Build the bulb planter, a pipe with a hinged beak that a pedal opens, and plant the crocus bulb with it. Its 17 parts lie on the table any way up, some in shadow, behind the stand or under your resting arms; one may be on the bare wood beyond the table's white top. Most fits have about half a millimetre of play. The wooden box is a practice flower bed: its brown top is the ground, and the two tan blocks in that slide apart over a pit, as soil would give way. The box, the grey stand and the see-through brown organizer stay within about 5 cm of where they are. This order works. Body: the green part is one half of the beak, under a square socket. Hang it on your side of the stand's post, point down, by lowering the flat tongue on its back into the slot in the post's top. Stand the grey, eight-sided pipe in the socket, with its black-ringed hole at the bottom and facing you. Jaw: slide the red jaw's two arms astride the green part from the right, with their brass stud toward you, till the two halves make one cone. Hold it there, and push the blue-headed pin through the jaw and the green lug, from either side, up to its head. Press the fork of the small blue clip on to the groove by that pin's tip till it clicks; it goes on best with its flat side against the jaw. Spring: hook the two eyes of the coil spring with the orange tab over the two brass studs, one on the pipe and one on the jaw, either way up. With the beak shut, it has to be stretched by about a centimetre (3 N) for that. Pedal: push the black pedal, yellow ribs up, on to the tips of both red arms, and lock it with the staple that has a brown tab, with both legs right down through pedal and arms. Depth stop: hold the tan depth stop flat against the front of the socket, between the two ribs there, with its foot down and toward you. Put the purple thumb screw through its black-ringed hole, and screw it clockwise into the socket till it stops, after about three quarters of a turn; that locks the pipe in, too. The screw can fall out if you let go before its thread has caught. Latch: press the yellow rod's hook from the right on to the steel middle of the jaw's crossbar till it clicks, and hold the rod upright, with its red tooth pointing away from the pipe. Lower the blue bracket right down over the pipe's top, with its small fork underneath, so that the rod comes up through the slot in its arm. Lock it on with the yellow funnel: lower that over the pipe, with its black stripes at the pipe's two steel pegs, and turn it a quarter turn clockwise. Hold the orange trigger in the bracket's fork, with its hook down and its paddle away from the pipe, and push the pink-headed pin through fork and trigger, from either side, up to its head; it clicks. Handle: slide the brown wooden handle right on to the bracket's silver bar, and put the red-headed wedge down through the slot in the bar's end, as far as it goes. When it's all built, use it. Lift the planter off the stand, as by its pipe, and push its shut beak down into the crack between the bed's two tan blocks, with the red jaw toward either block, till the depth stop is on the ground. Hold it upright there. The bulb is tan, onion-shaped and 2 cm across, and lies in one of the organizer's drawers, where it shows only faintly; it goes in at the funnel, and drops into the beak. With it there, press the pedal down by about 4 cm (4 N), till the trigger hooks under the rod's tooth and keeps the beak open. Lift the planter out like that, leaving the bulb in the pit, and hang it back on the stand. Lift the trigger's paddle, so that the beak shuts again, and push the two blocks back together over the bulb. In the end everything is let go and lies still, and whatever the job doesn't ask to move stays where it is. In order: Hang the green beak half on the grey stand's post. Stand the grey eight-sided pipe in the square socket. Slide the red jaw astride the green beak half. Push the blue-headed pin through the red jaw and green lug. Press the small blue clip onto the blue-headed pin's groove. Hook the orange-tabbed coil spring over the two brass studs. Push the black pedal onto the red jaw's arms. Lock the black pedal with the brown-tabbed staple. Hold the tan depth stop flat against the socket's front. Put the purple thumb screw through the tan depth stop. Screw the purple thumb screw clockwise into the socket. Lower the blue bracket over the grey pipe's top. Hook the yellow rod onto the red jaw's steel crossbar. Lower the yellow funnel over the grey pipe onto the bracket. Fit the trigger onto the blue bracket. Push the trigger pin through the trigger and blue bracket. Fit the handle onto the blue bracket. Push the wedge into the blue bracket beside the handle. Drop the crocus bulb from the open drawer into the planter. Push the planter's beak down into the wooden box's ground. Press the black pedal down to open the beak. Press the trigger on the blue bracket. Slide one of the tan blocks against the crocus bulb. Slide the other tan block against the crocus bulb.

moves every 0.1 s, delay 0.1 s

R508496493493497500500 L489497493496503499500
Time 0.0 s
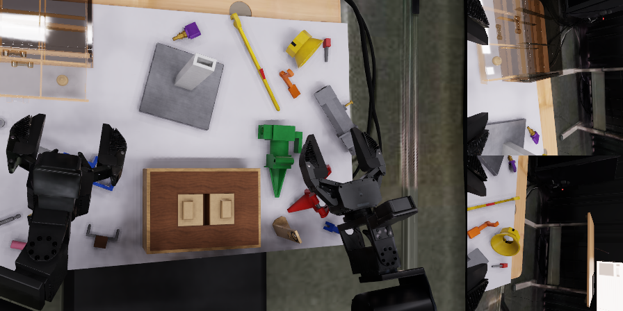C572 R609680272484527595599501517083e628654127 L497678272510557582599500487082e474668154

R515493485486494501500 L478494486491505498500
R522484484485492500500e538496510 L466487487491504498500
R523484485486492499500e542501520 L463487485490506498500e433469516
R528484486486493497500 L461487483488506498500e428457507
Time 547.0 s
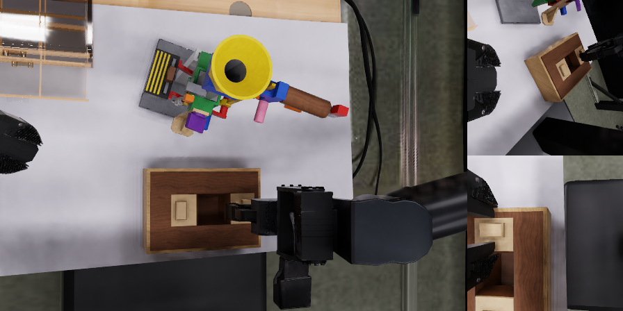C572 R572693231500600499400500500032e655604239 L483670255567568470451510413000e426606195

hold
hold
R500501499500500500480
R500501499500500500480
R500500499500500500484
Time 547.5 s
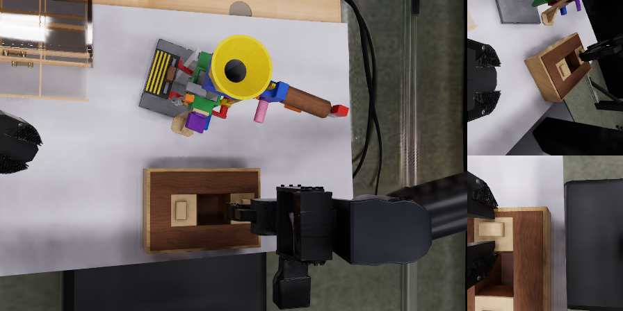C572 R572693231500600499400500500020e655605239 L483670255567568470451510413000e426606195

R500500499500500500493
R500500499500500500493
R500500499500500500493
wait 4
R495500499
R489500499
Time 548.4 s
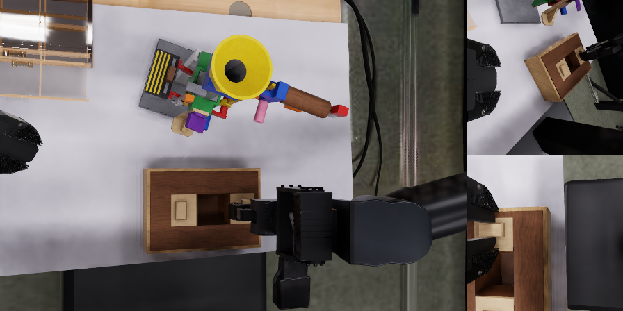C572 R572693231500600500400500500020e653605240 L483670255567568470451510413000e426606195

R486500499
R486500499
R492500499
R493500499
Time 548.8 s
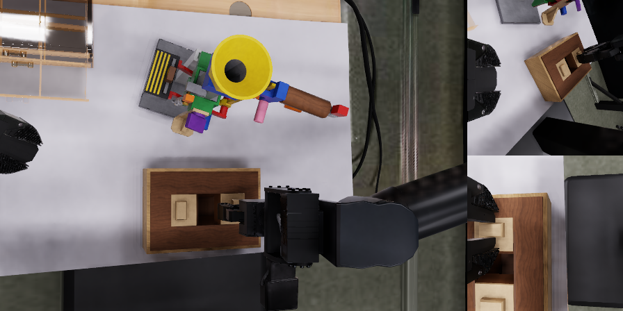C572 R567693231500600500400500500020e649606242 L483670255567568470451510413000e426606195

R492500499
R491500499
R495500499
R495500499
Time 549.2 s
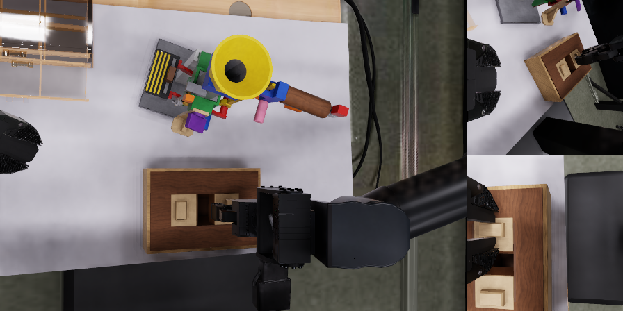C572 R564693231500600500400500500020e646607244 L483670255567568470451510413000e426606195

R493500499
R492500499
R494500499
R497500499
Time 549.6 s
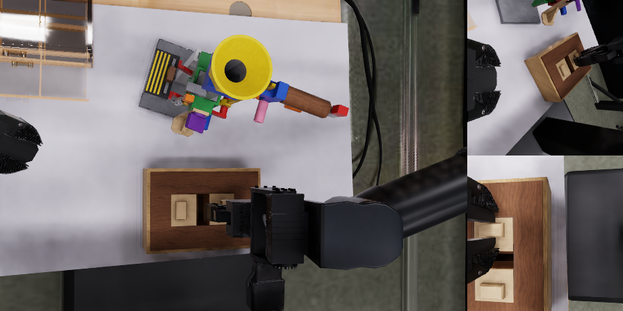C572 R562693231501600500400501500020e644607245 L483670255567568470451510413000e426606195

R497500499
R497500499
R497500499
R497500499
R497500499
R497500499
R497500499
R497500499
R497500499
R497500499
R497500499
R497500499
R497500499499500501514
R497500499499500501514
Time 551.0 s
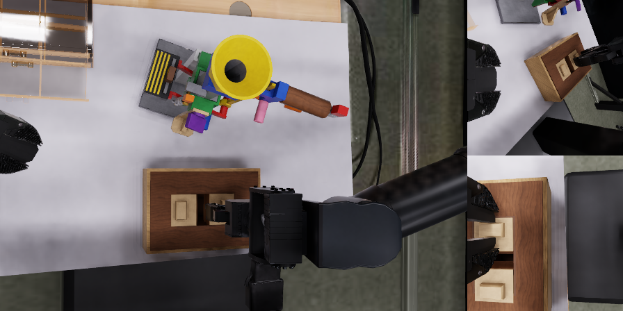C572 R562693231501600499400501500021e644607245 L483670255567568470451510413000e426606195

R497500499500499501512
R499500501500500500505
hold
hold
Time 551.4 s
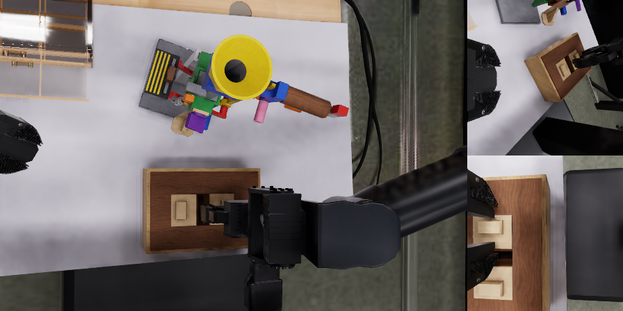C572 R561694231500600499400500500032e644607245 L483670255567568470451510413000e426606195

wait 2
R501491500
R503482500
R492477502
R481477502
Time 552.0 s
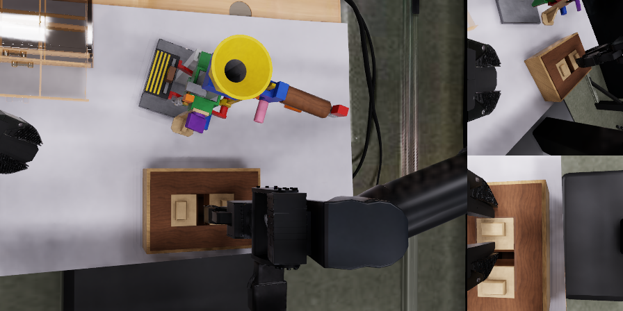C572 R561688230501600498400501500032e642606246 L483670255567568470451510413000e426606195

R471483503
R471489504
R474493503
R486496502
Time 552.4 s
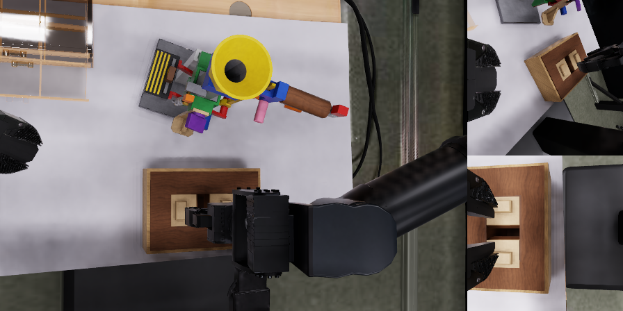C572 R550683231500600499400500500032e634604249 L483670255567568470451510413000e426606195

R489497502e488495504
R488497501e487495504
R487496503
R490497503
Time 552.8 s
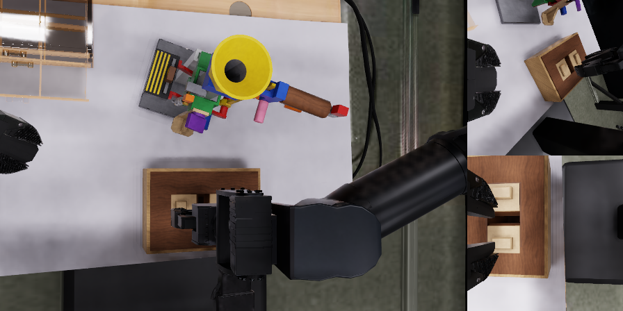C572 R546682231500600499400500500032e628603250 L483670255567568470451510413000e426606195

R492497502
R493497501
R493498502
R493498502
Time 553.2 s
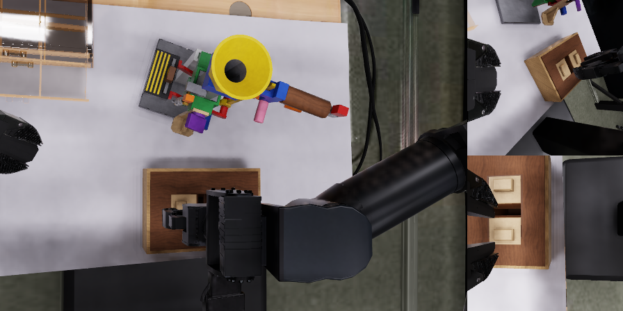C572 R543681231500600499400500500032e625603251 L483670255567568470451510413000e426606195

R494498501
R497499501
hold
hold
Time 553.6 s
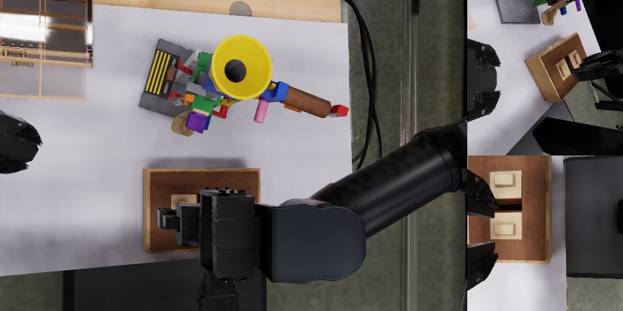C572 R541681231500600499400500500032e623604251 L483670255567568470451510413000e426606195

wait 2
R501510500
R501518500
R501517499
R500514500
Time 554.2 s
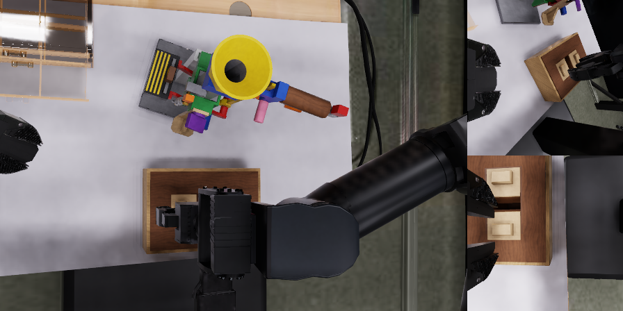C572 R541686231500600499400500500032e623605251 L483670255567568470451510413000e426606195

R500513500
R501512499
R500510499
R500508500
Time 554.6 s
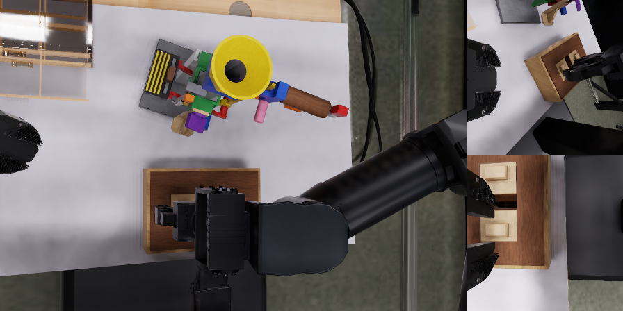C572 R541690231500600499400500500032e622607251 L483670255567568470451510413000e426606195

R500507499
R500507499
R500508499e501511498
R500506500e502511498
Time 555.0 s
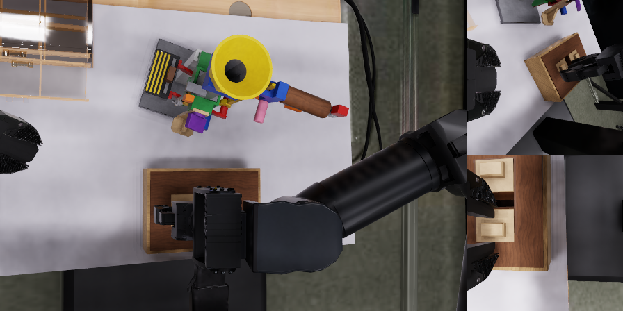C572 R541693231500600500400500500032e622609251 L483670255567568470451510413000e426606195

R500503499
hold
hold
hold
R500500500500500500480
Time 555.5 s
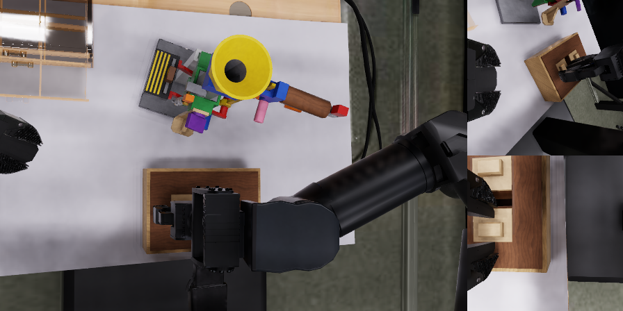C572 R541693231500600499400500500032e622611251 L483670255567568470451510413000e426606195

R500500500500500500480
R500500500500500500484
R500500500500500500493
R500500500500500500493
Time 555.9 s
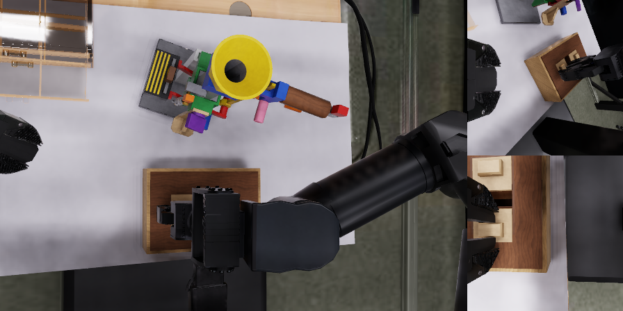C572 R541693231500600499400500500020e623611251 L483670255567568470451510413000e426606195

R500500500500500500493
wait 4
R503500500
R506500500
R506500500
R506500500
R508500500
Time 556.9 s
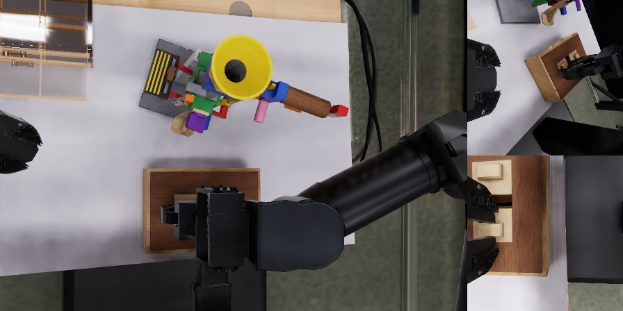C572 R543693231500600499400500500020e624611250 L483670255567568470451510413000e426606195

R507500500
R504500500
R502500500
R502500500
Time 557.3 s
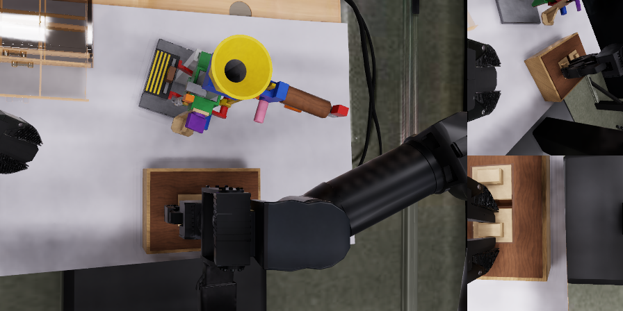C572 R545693231500600499400500500020e626610250 L483670255567568470451510413000e426606195

R502500500
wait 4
R501500500500500500514
R501500500500500500514
R500500500500500500512
R497500500500500501505
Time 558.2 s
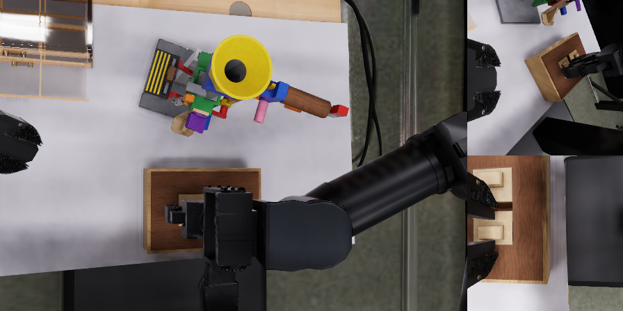C572 R546693231501600499400501500031e626610250 L483670255567568470451510413000e426606195

R497500500
R497500500
R497500500
R497500500
R498488499
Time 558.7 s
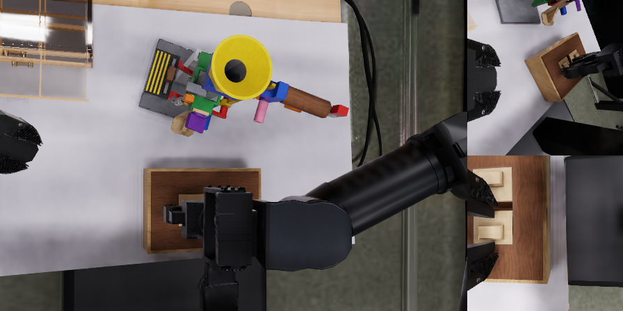C572 R545693231500600499400500500032e627609250 L483670255567568470451510413000e426606195

R498476499
R511477504498503502500
R526486508497506503500
R530492508497507502500
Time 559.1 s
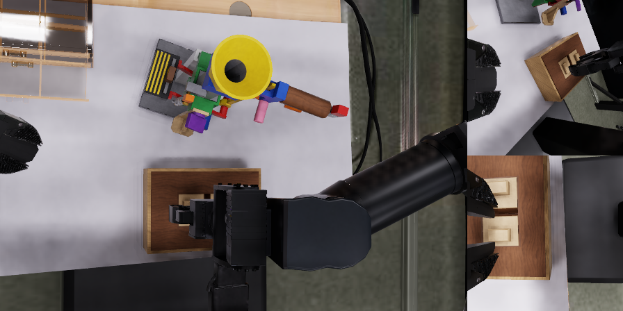C572 R550687233499600496400499505032e634607248 L483670255567568470451510413000e426606195

R530496504497507502500
R532499504497508503500
R536501504497509502500
R524501501498506501500e526493484
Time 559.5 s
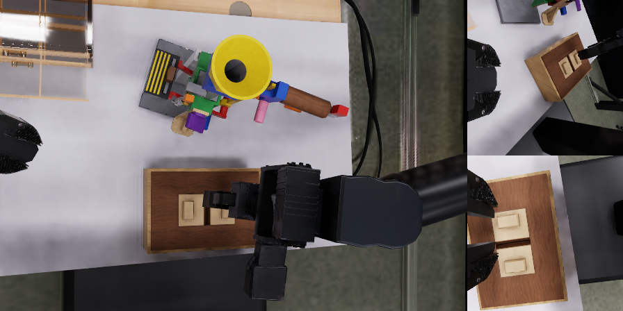C572 R564686236495600493401496517032e650606241 L483670255567568470451510413000e426606195

R523502500497506502500e525493483
R530502501497508502500
R537504502497510501500
R524502499498506501500
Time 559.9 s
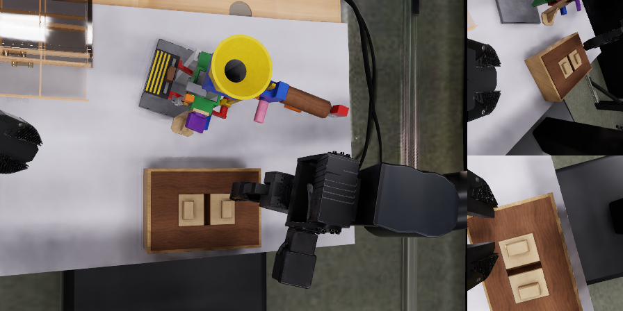C572 R575687237492599490404495528032e663604232 L483670255567568470451510413000e426606195

R524503499498506501500
R529504499498508502500
R536506499497511502500
R523504498498507502500
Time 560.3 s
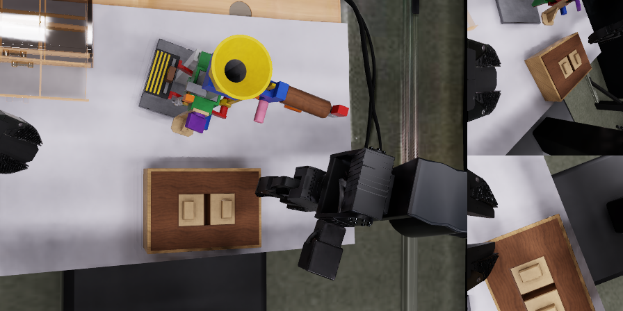C572 R587688237489599488408494539032e673604220 L483670255567568470451510413000e426606195

R523505496498507501500
R530506495498509502500
R536507495497511502500
R523505496498507501500
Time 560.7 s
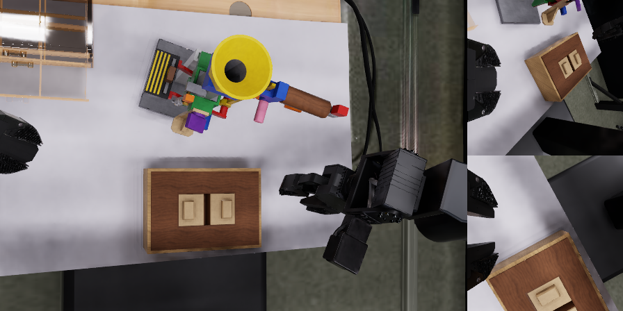C572 R599690236485598487414493550032e681604206 L483670255567568470451510413000e426606195

R523505496499508501500
R530505494499510502500
R534506493498511501500
R524505496499507501500
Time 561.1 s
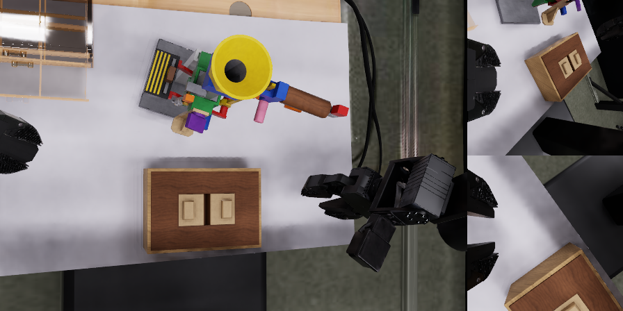C572 R610692234482597487421493561032e686603192 L483670255567568470451510413000e426606195

R519504496499506501500
R519504495499506501500
R518503495499506501500
R514503496500505500500
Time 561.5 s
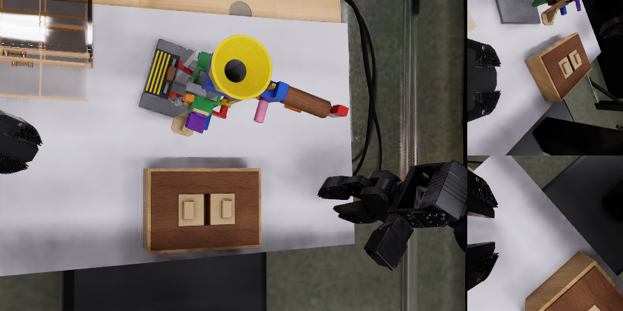C572 R617693233479597488426492567032e687603183 L483670255567568470451510413000e426606195

R511502497500504500500
R509502497
R508502497500502501500
R507502498500503500500
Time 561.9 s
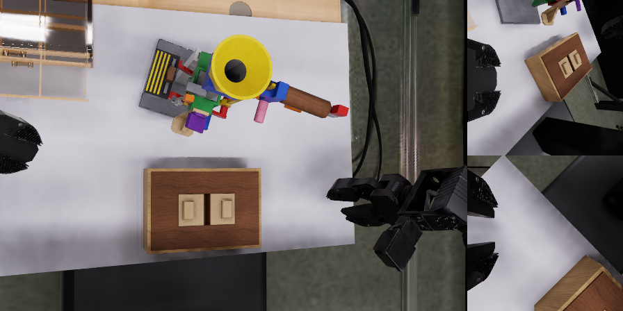C572 R621693232478597489429492570032e688602177 L483670255567568470451510413000e426606195

R507502498499503500500
R507502498499503500500
R506501498
R502501498
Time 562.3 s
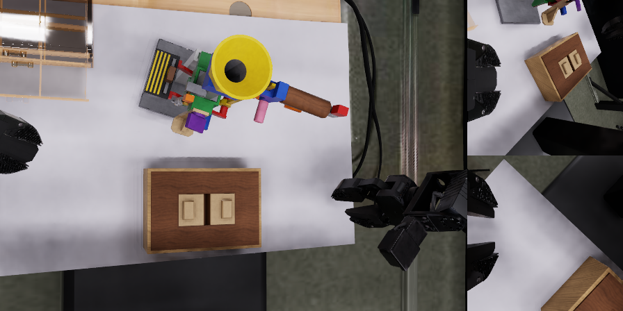C572 R624694232478597490432492573032e688602175 L483670255567568470451510413000e426606195

hold
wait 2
L500500500501499500533
L500500500501499500533
L499500500500500500528
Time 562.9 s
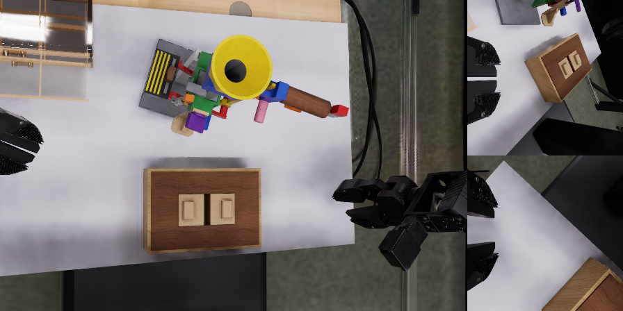C572 R624694231478597489432493573032e688602174 L483670255567568471452511413021e426606195

L500500500500500500512
hold
hold
hold
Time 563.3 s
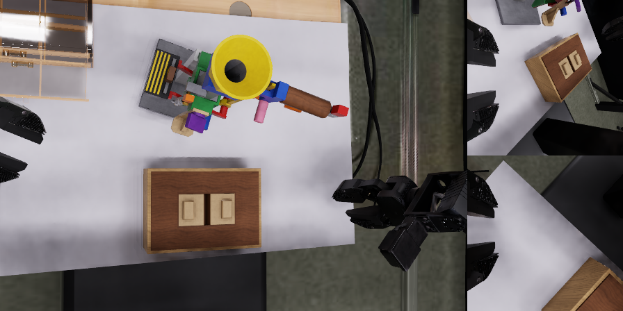C572 R624694231478597489432493573032e688602174 L483670255567568471451510413032e426606194

hold
hold
hold
hold
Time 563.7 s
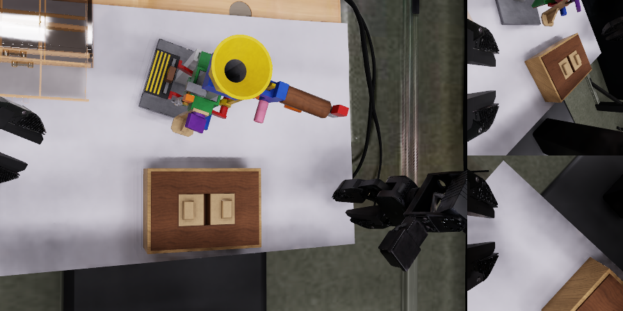C572 R624694231478597489432493573032e688602174 L483670255567568471451511413033e426606194

hold
hold
hold
hold
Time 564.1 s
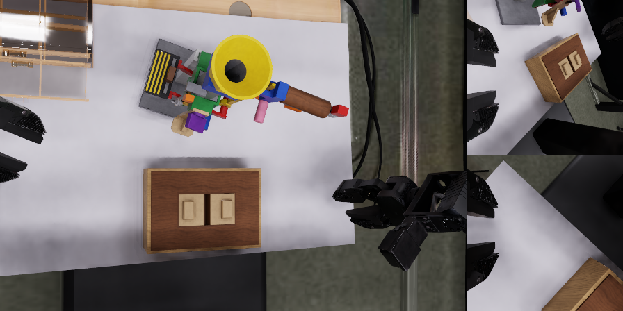C572 R624694231478597489432493573032e688602174 L483670255567568471452511413033e426606194

hold
hold
hold
hold
